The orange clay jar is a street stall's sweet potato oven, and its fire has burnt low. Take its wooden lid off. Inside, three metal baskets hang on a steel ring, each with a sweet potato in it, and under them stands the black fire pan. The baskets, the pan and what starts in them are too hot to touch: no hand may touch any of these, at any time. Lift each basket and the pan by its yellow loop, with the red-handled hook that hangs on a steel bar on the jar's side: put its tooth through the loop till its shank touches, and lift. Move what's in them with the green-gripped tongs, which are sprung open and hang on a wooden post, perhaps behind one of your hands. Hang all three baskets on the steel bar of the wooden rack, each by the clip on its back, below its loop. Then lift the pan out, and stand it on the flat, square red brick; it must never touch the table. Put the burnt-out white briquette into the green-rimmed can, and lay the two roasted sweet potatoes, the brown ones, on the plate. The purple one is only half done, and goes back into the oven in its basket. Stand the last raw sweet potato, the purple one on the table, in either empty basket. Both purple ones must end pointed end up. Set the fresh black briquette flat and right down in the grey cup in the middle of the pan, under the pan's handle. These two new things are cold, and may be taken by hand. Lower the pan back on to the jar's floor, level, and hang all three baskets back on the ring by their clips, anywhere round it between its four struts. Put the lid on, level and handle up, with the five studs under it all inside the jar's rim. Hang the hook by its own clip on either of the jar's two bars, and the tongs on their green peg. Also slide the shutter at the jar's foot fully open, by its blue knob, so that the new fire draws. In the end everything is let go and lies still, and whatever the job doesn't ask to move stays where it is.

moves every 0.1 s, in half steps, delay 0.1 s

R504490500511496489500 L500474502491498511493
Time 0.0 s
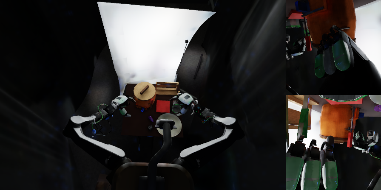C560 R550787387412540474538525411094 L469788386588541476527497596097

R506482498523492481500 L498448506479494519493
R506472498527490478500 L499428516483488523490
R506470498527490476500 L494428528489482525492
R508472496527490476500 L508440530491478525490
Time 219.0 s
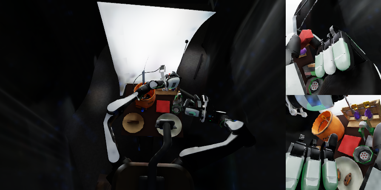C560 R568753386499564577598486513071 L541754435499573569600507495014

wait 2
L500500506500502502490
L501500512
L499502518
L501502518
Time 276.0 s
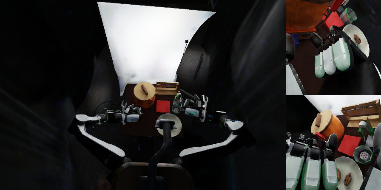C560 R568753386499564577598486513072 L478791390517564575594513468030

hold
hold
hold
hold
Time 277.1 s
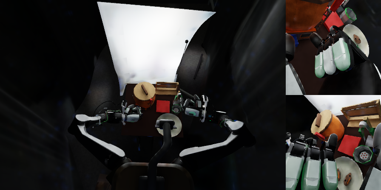C560 R568753386499564577598486513072 L478791390517564575594513468030

done
